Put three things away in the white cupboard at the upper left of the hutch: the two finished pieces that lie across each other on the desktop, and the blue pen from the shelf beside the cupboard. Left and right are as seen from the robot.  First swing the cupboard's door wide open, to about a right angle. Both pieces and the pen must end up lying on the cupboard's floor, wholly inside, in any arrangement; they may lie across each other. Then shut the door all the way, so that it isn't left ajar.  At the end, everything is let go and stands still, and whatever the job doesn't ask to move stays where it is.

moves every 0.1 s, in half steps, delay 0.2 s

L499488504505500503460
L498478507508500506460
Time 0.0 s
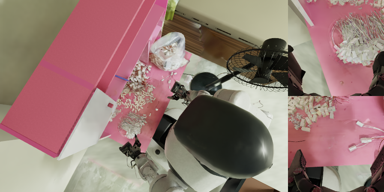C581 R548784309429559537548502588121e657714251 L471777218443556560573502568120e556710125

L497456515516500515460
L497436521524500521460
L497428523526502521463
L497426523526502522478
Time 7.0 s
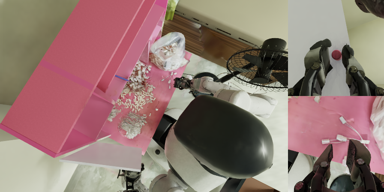C581 R557786325431569523514481597025e662710273 L491664206509415552599512502018e534705114

R516504533510486489500 L492498475497506497490e513484495
R518506533509480487500 L490498469497508495490e513480495
R517504535510482489500 L490498469497506497490
R515504529508486492500 L492498477
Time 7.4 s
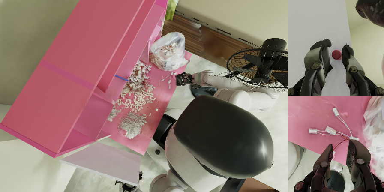C581 R561788332434573518497473596025e663708282 L488665199509416553600507495017e537699112

R512502524506488492500 L494498485500504498490
R511502520504490493500 L497498486
R510502516505492495500 L497498488
R508504515505494497500 L498498490500504500490
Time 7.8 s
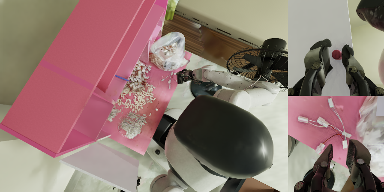C581 R563788337437576515486469594025e663705288 L486665194508416554600505493017e538696111

R506504509503494497500 L499498494e492486492
R506502509501494498500 L499498494e492484492
R507500511503496497500 L498498492498502499490
R507502513503496495500 L497498488
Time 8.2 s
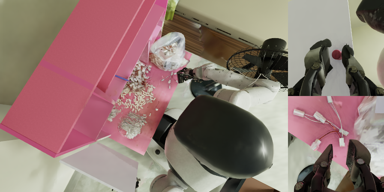C581 R565789339438577514481467592025e663704290 L485665192508416553599504491017e537695110

R506502507 L498498492
R503500505 L501498498500502500509
hold
hold
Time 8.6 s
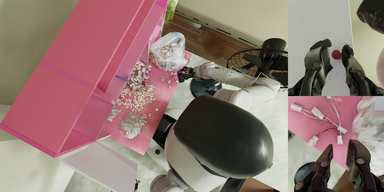C581 R566789341439578514478466591025e663703292 L484665191508416554599503490017e537693109

L502496500
L502496500
hold
hold
hold
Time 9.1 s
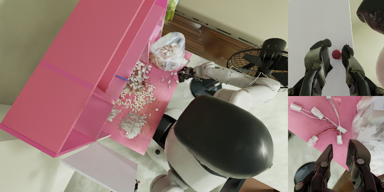C581 R566789341439578514478466591025e662704292 L484665191508417555599503490017e537693109

hold
R497514505504502499500
R496526509505504497500
R493540512509508494500
R490548517511510493500
R488548511507508496500
R489542513504504499500
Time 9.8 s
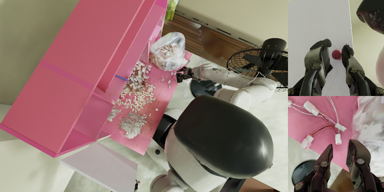C581 R565795344443579521481462590025e661707293 L484665191508417555599503490017e537693109

R491532513
R493524512
R494516508
R495510503
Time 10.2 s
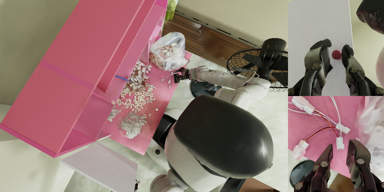C581 R564803346444579524482460590025e657712295 L484665191508417555599503490017e537693109

R496504501500502502475
R498500500500502502475
R498500499500500500487
R500500498500500500487
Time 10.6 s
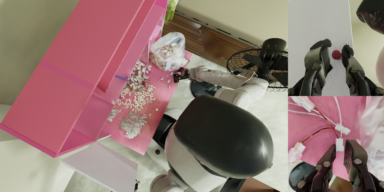C581 R563805347444579525483460590015e656713295 L484665191508417555599503490017e537693109

R500500498500500500487
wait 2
R500494498
R501486496
R502468489
R502454483
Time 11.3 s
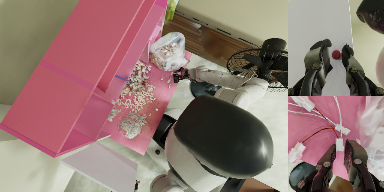C581 R564804347444579525483460590014e657713295 L484665191508417555599503490017e537693109

R502440475
R503434470
R502458481
R501486494
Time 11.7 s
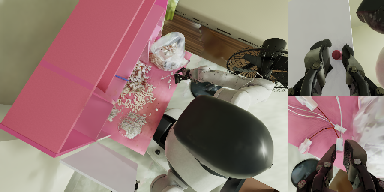C581 R564794343444579525483460590013e660708293 L484665191508417555599503490017e537693109

hold
hold
hold
R492494494
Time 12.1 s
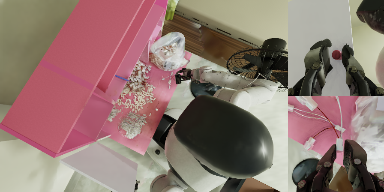C581 R565791342444579525483460590013e662706291 L484665191508417555599503490017e537693109

R487490491498498499490
R474480479493494498490
R462470472491492498490
R453460468491490498490
R451458467491490498490
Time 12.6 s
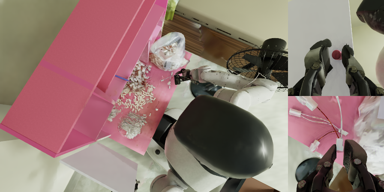C581 R562789338445581521480464591013e661706292 L484665191508417555599503490017e537693109

R448458465491490498490
R450460463491490498490
R448458463491488498490
R450458463491488498490
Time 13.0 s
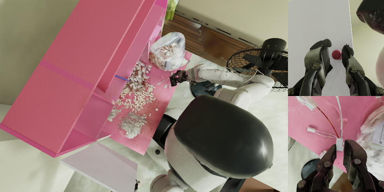C581 R553781331447584511474472592013e658707298 L484665191508417555599503490017e537693109

R449458467491490498490
R448458465489490497490
R449458467491490498490
R449458469493490498490
